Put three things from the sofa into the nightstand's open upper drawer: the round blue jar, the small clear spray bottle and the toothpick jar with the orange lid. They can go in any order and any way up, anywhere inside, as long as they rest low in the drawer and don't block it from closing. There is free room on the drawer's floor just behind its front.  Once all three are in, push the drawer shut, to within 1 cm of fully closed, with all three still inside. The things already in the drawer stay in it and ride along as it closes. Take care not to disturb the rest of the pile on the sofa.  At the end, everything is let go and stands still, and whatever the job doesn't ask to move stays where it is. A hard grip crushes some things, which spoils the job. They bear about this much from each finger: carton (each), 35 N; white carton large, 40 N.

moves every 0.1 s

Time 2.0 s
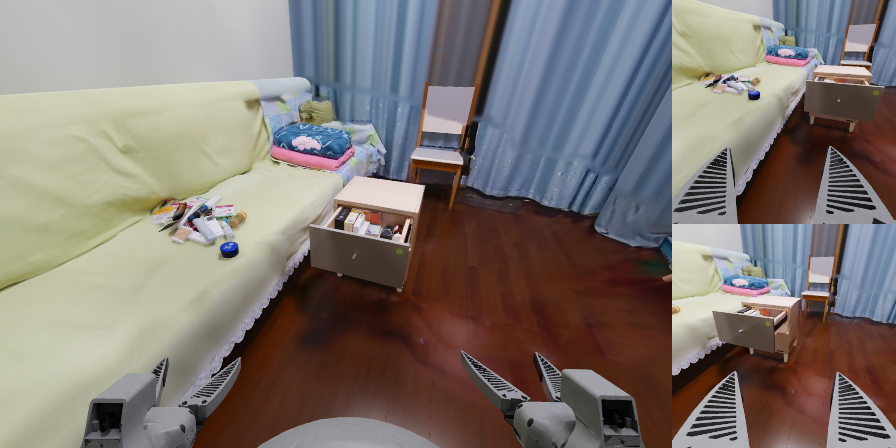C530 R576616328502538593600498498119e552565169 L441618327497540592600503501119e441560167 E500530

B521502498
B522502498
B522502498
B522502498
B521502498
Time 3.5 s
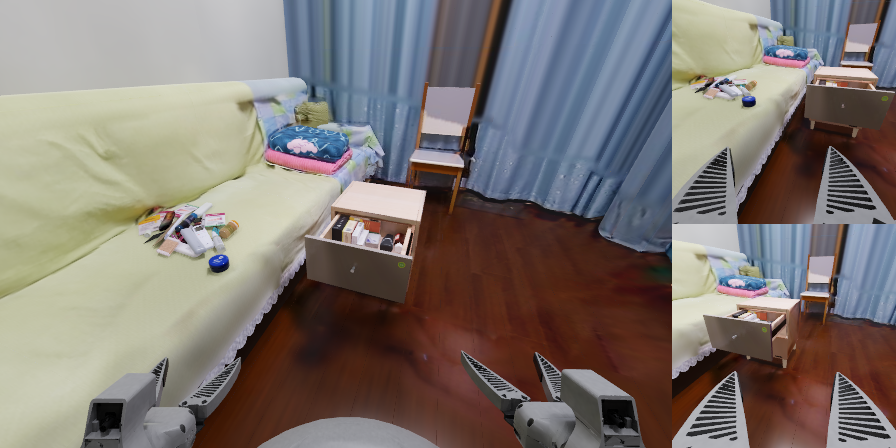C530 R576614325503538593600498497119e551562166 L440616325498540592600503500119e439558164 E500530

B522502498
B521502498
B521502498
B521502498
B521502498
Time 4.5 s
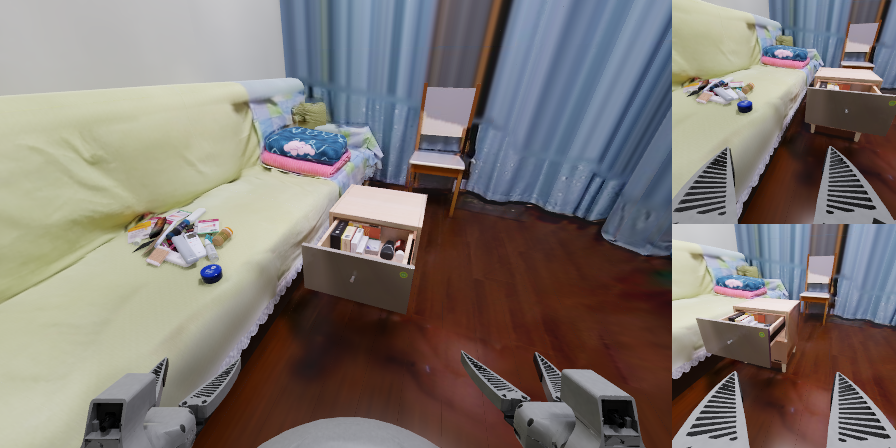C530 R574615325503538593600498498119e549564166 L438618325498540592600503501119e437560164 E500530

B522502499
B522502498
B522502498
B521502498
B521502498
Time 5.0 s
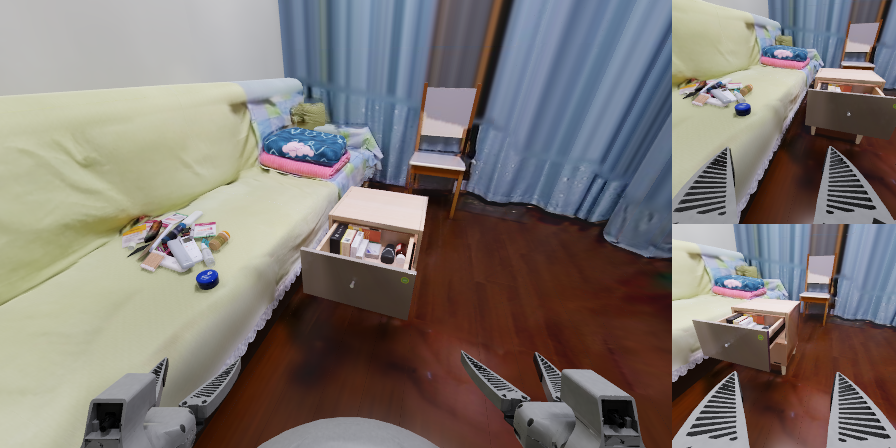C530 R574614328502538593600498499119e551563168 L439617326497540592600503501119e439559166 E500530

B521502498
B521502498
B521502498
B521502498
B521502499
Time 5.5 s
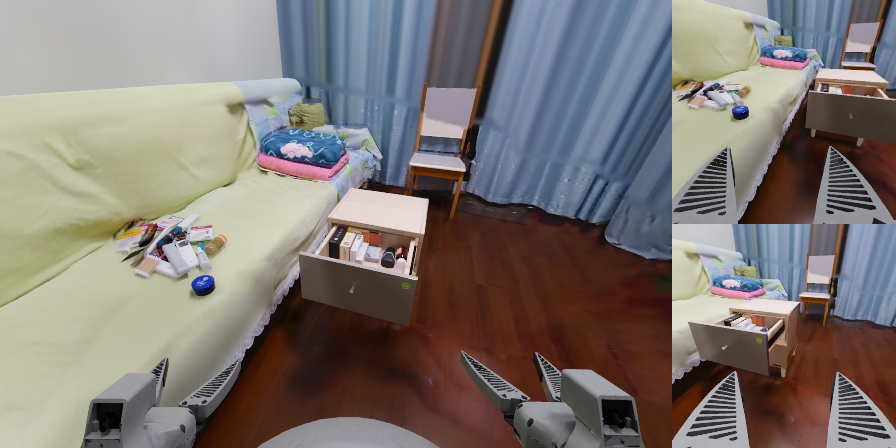C530 R573615328502538593600498499119e549563169 L437617327497540592600503501119e438559166 E500530

B521502499
B522501498
B522501498
B522501498
B521501498
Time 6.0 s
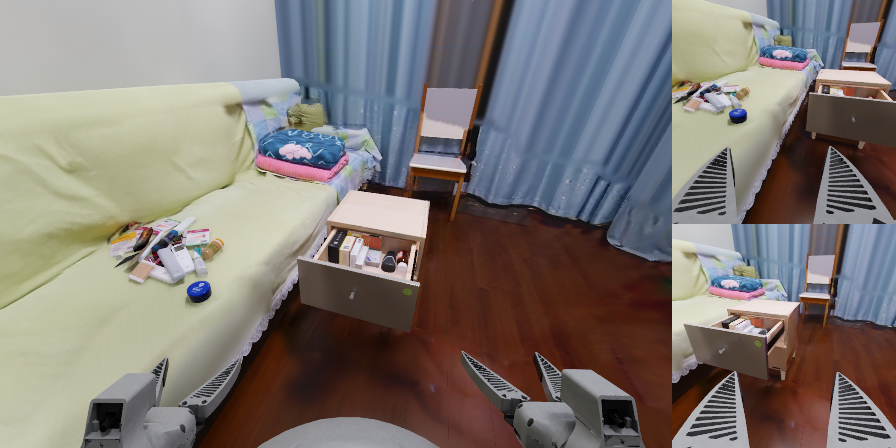C531 R573616327502538593600498498119e550565168 L438618326497540592600503501119e438561165 E500530

B521501498
B521501498
B521501498
B521501499
B521501499
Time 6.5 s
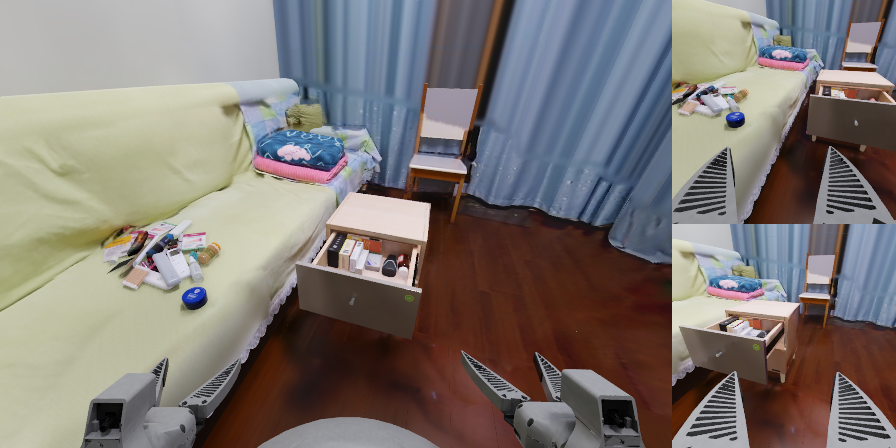C531 R570614330503538593600498497119e545563171 L435616330498540592600503500119e433558169 E500530

B521501498
B522501498
B522501498
B522500498
B517500499
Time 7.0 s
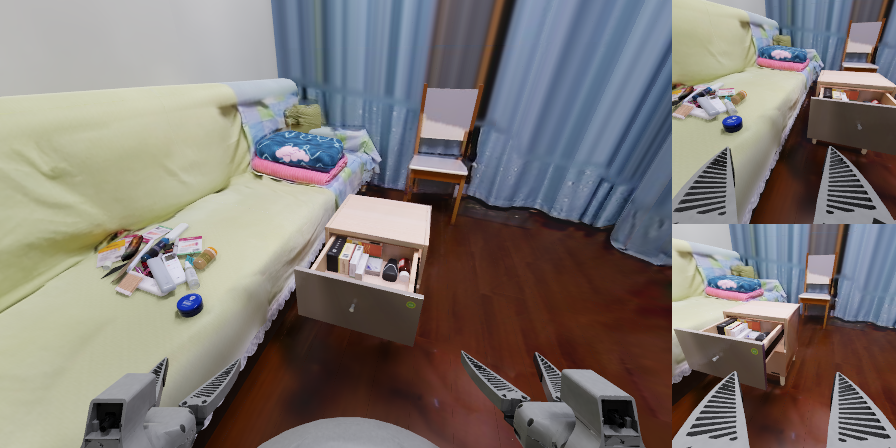C530 R572618327503538593600498498119e547566168 L436620327498540592600503501119e436562166 E500530

B511500499
B507500499
hold
hold
hold
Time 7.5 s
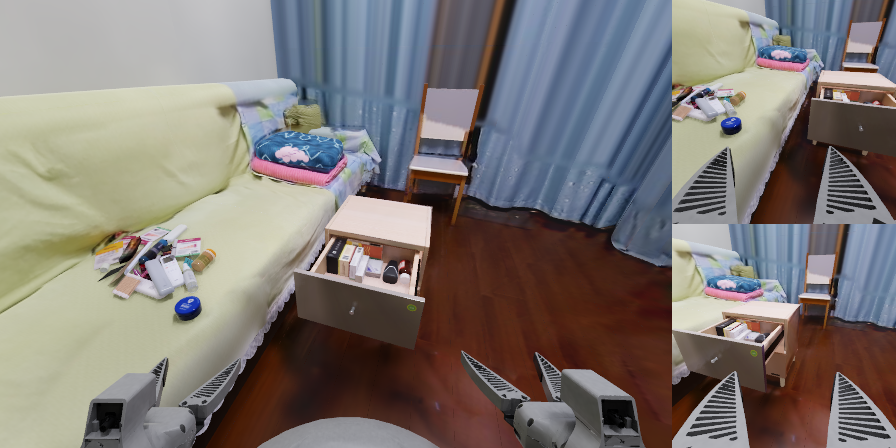C530 R574614326502538593600498498119e550562167 L438616325497540592600503501119e438558164 E500530

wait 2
L494501509497499500500
L488503519493499499500
L484500528492499499495
L484498533492499499495
L486496533493499499500
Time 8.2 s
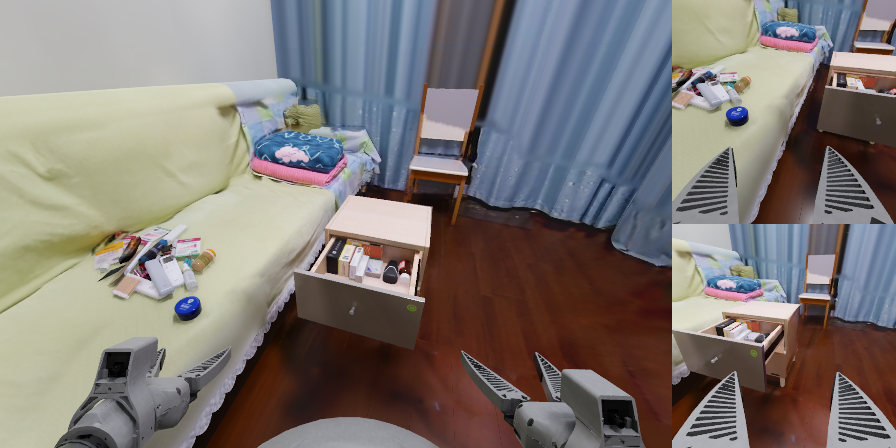C530 R574614326502538593600498498119e550562167 L430620334495554584600503504114e434582180 E500530

L486495535492499499500
L484497536495500499500
L489492526496499500500
L488497521492498500500e416481551
L481502524487498500492e401468570
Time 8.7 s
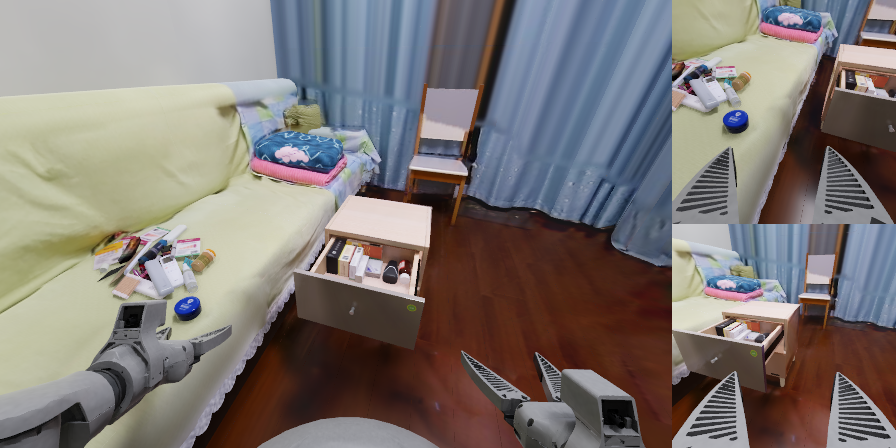C530 R574614326502538593600498498119e550562167 L427621346497560580600501503112e419595206 E500530

L470503532482497500492e375430581
L460500537480496500500e366394587
L448501540476493500500e373366597
L438504541472490501500e395354605
L435504537473489502500e426359598
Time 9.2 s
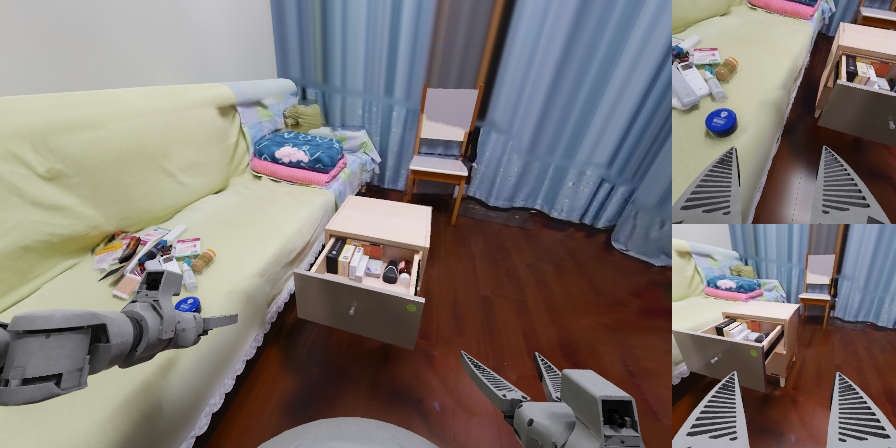C530 R574614326502538593600498498119e550562167 L426625357504573568600496499106e388573229 E500530

L429500539474487504492e455358596
L430496542476488505492e482370594
L439488538484489505500e497414570
L437476543488489504500e505462562
L450476543489492502500e509480559
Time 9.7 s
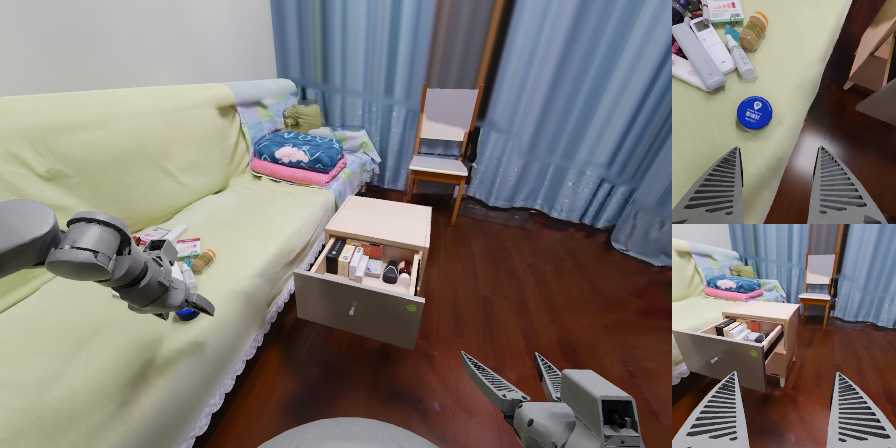C530 R574614326502538593600498498119e550562167 L408632367495591541599501510097e379539260 E500530

L472480538491496499500e510480556
L479480537491497499493e513475555
L481479535493497499493e514474551
L485478532495498499500e515477544
L491477528497498499500e513483533
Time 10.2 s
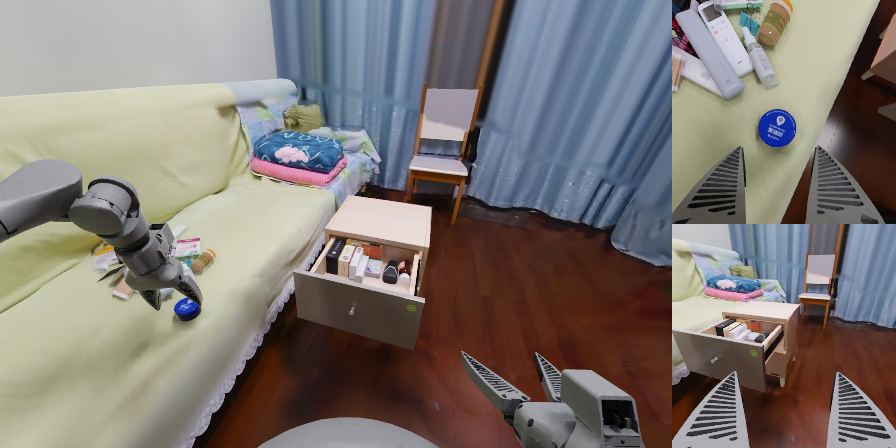C530 R574614326502538593600498498119e550562167 L398631376494597525599502515090e384533280 E500530

L498484520498499499500
L500494510
L500498506499500499500
L498501504498500499500
L498502504497500499500e509487515
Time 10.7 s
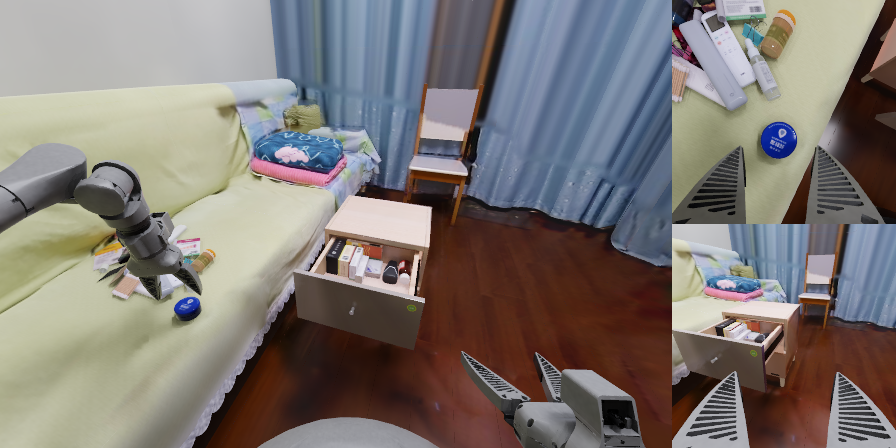C530 R574614326502538593600498498119e550562167 L397630379496598521599501515090e388531288 E500530

L498501505497499500500e510484516
L496490513499499500500
L500494509
L502499502
hold
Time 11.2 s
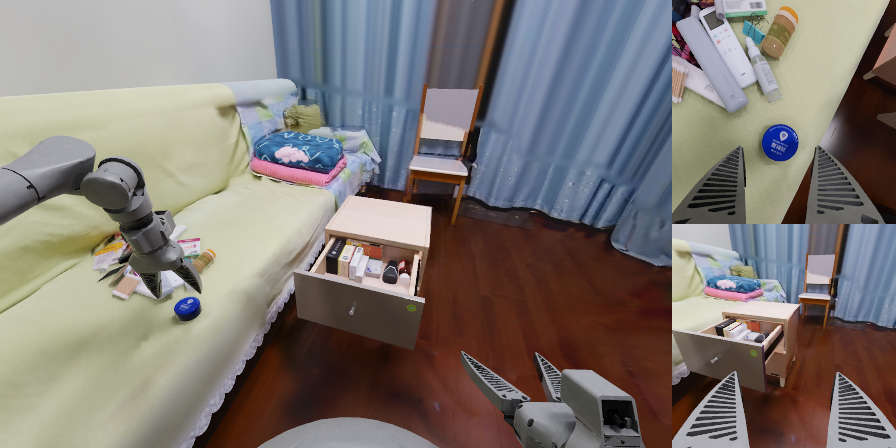C530 R574614326502538593600498498119e550562167 L396629381496598518599501516090e391527293 E500530

hold
hold
hold
L500511502
L500522503
L501532504
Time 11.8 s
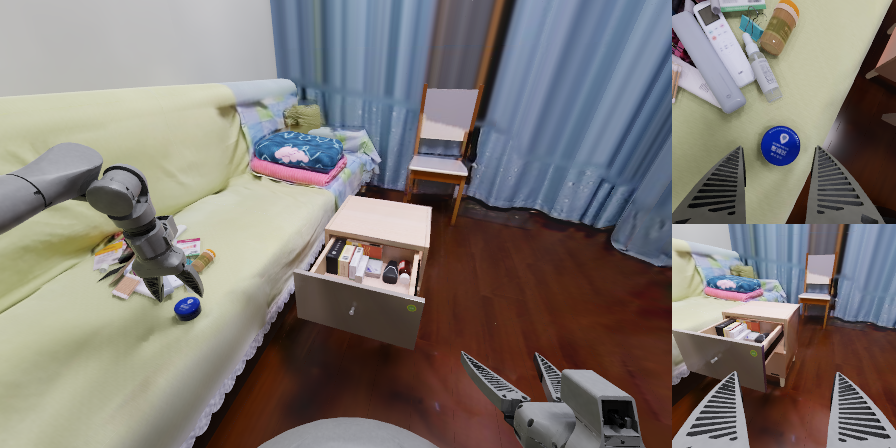C530 R574614326502538593600498498119e550562167 L396634382495598518599502516090e392529294 E500530

L501536505
L502523503e504500506
L502517502e504496505
L500511511
L499508507501499500495
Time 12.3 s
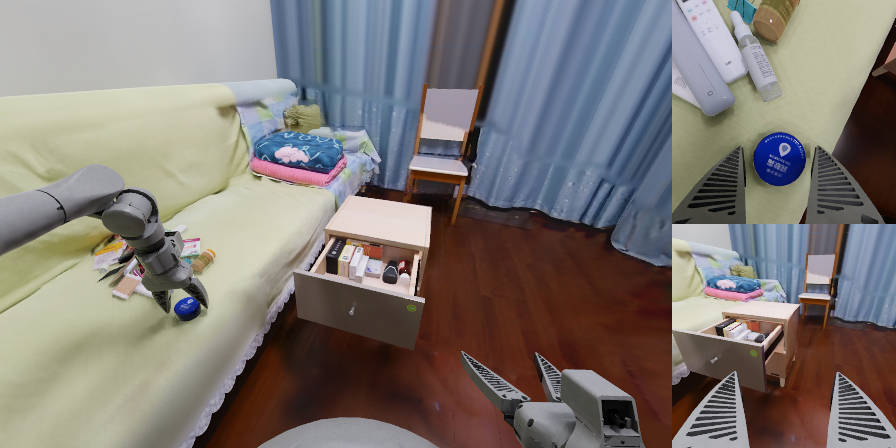C530 R574614326502538593600498498119e550562167 L396645384496598518599501516089e395531297 E500530

L501504501500500500495
L501502500500500500490
L500501500500500500490
L500501500500500500490
L500501500500500500490
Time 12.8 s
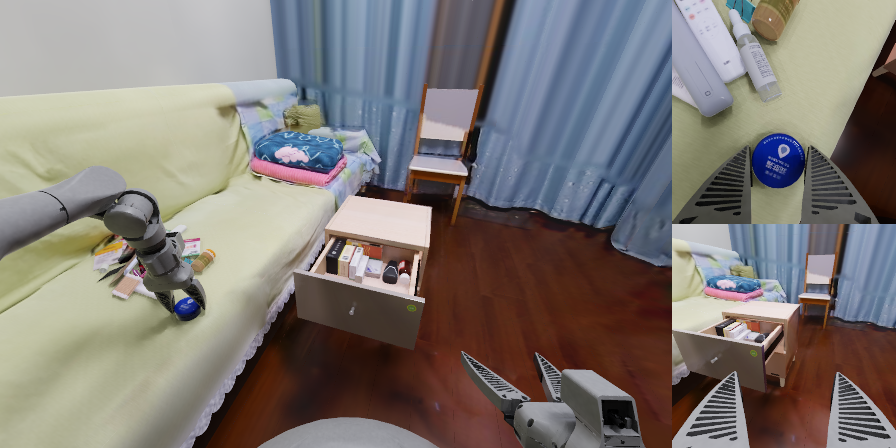C530 R574614326502538593600498498119e550562167 L396646384496598518599501516072e395531298 E500530

L500501500500500500490
L500501500500500500490
L500501500500500500495
L500501500500500500495
L500491500500500500495
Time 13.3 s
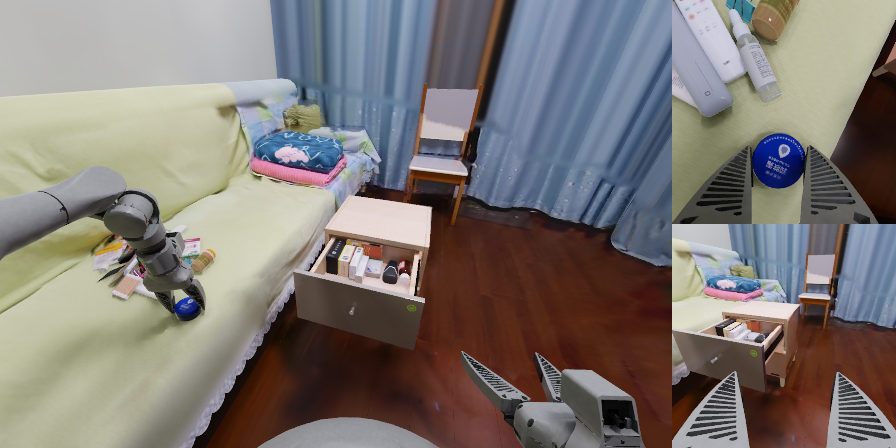C530 R574614326502538593600498498119e550562167 L396646384496598518599501516070e395530298 E500530

L500480500500500500505
L501461500
L500448501
L499445503
L499448503e500468497
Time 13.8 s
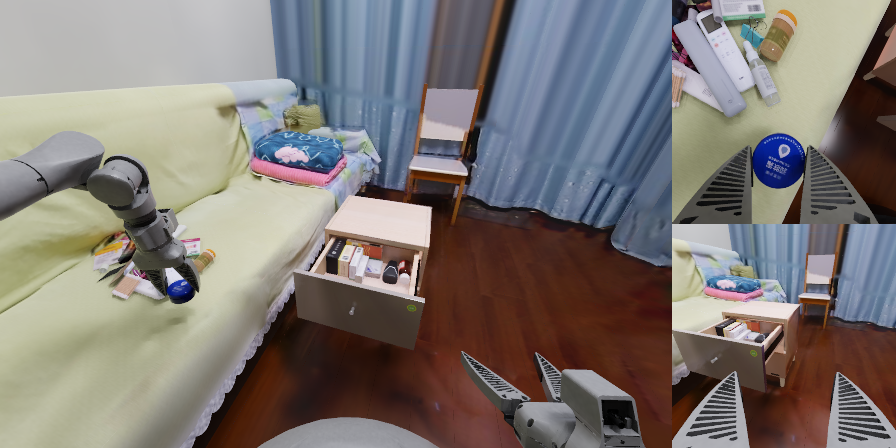C530 R574614326502538593600498498119e550562167 L396628383496599516599502516070e394524296 E500530

L499468502e501477498
L499479508503500500500
L500493502
L500497501
L500497501
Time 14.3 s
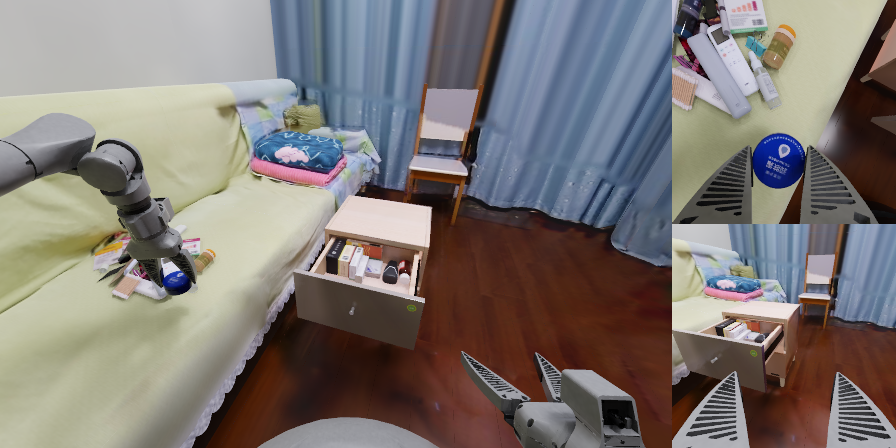C530 R574614326502538593600498498119e550562167 L396621384495598518599502516070e394519296 E500530

L500497501
L501498501
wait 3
B505500499
B510500499
B515500498
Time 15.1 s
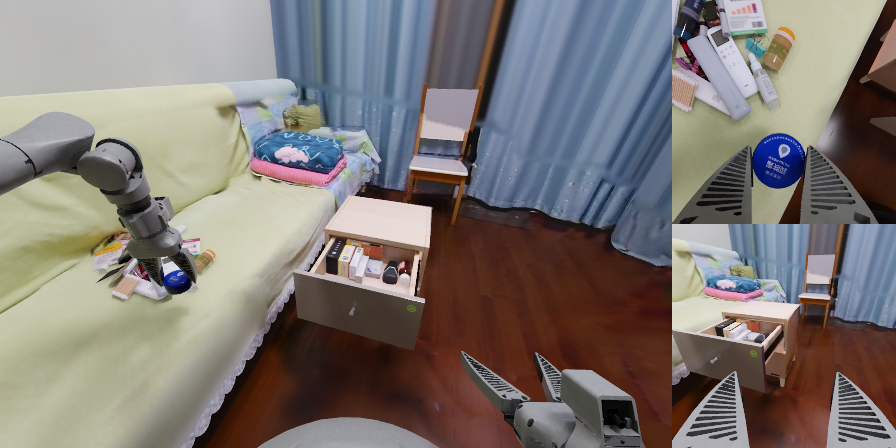C530 R572619327502538593600498499119e548567167 L394626384496598518599502516070e392523296 E500530

B519500498
B520500498
B521500497
B521500497
B521500497
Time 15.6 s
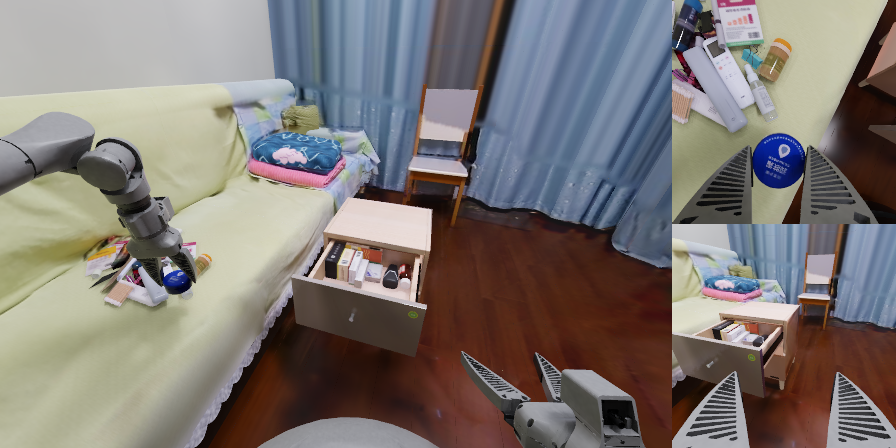C530 R574616331502538593600498499119e551564172 L396622389496598518599501516070e395520301 E500530

B521500498
B521500498
B522500498
B522499497
B522499497
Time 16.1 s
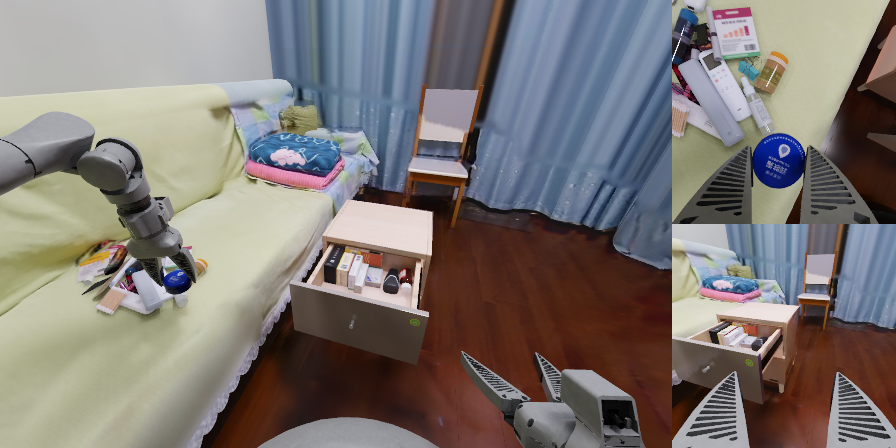C530 R575614328502538593600498499119e551562169 L397620386496598518599501516070e395518297 E500530

B521499497
B521499497
B521499498
B521499498
B521499498
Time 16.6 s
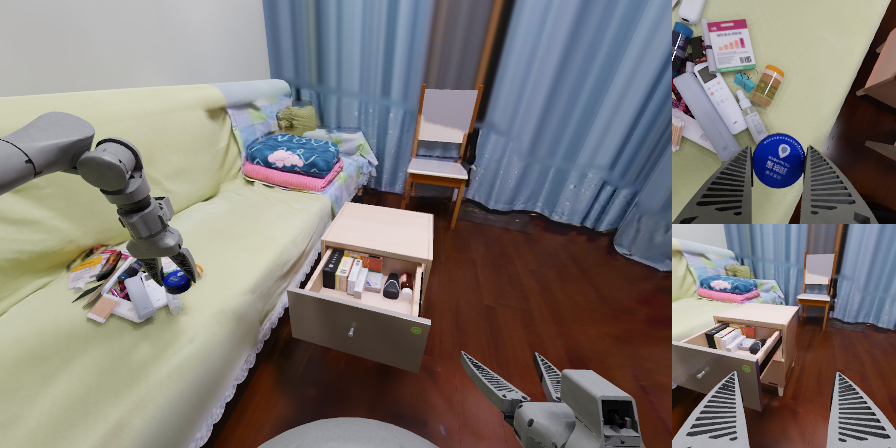C530 R574614327503538593600498498119e549562168 L397621386496598518599501515070e395518298 E500530

B522499497
B522499497
B522499497
B521499497
B521499497
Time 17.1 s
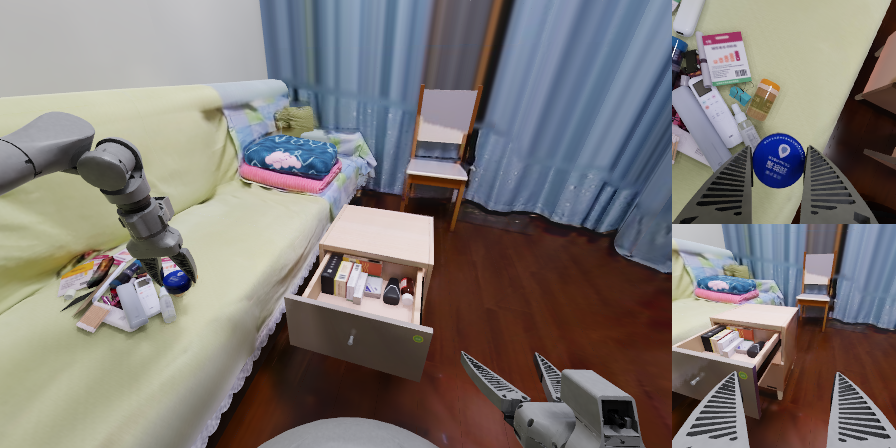C530 R575615327502538593600498498119e551564167 L397622385496598518599501516070e395520296 E500530

B521499498
B521499498
B521499498
B521499497
B522499497
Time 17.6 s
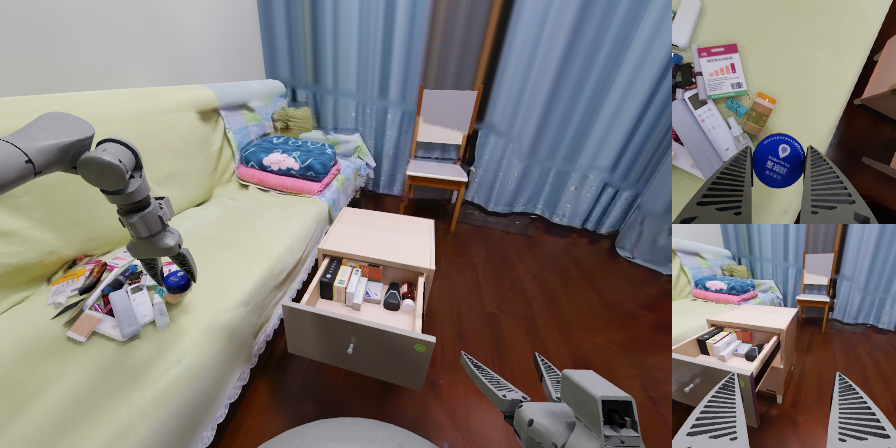C531 R576616327501538593600498499119e554565167 L397623383495598518599501517070e397521295 E500530

B522499497
B522499497
B522499498
B516499498
B511499499
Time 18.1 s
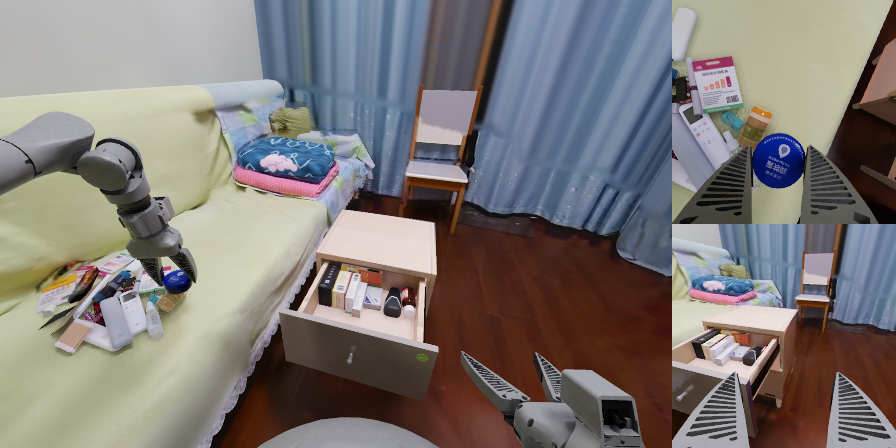C530 R571613328503538593600498498119e547562169 L394620387496598518599501515070e392518299 E500530

B507499499
hold
hold
hold
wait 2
L508500503500501499500e502499502
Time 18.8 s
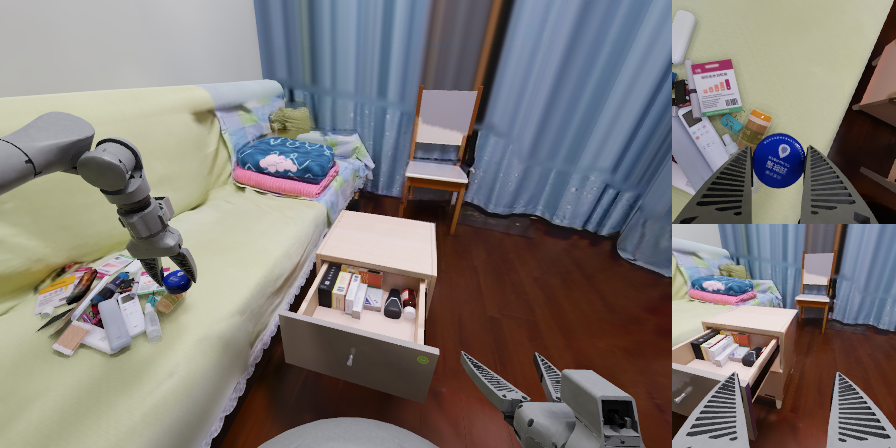C530 R579612325502538593600498499119e555560166 L401618383496598518599501516070e400516295 E500530

L532499511501504498500e509498509
L565498520501509496500e518495519
L596495526502514495500e530491527
L619492524502517495500e540486531
L632489516502519496500e549482532
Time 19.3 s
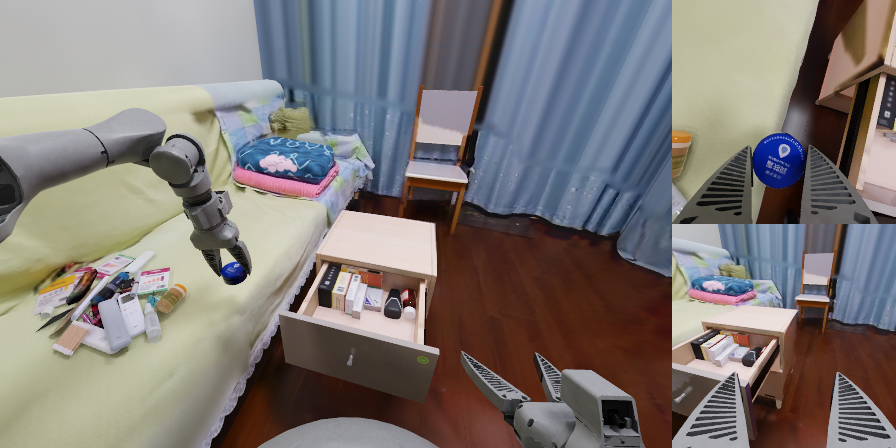C530 R579612325502538593600498499119e555560166 L435618391505598519600495499070e410513304 E500530

L636489506502521497500e556479529
L632492493502521498500e562476524
L620496481501520500500e564475517
L604498475501518503500e565476510
L585503472502516504500e562478504
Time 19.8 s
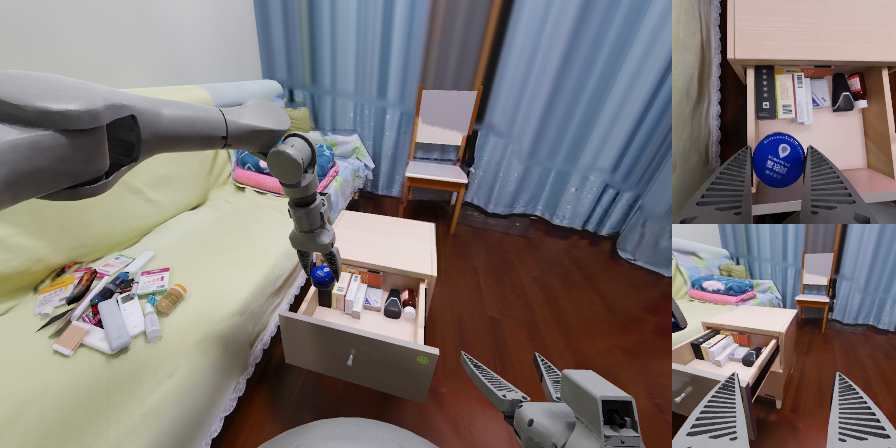C530 R579612325502538593600498499119e555560166 L495617386512598516594494467070e440502315 E500530

L566507472502514505500e554481498
L547506477502511505500e546485495
L531506482502508504500e535489495
L517504490501505503500e521493496
L508502496e509498498
